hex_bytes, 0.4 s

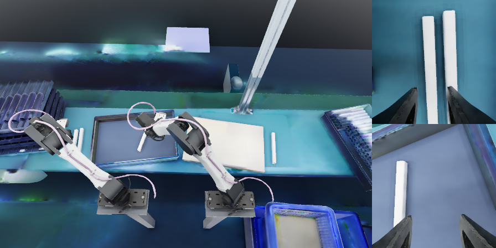R -142 1018 562, -4 85 52, 97 16 -19, 45. L -631 1053 523, -2 94 35, 99 -2 11, 28. Camera 1141, 1 86 51, 100 -2 0

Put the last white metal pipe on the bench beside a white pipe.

77053C81B8228278137B88127F97F8806801802B14
